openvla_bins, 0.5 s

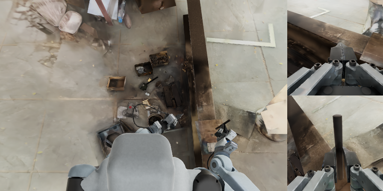R 467 173 1241, 33 -54 78, 84 55 3, 11. L 233 115 1280, 80 -38 47, 57 74 -36, 0. Camera 1315, -1 -43 -90

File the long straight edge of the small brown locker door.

144 80 163 161 143 43 0 221 192 128 126 150 176 0
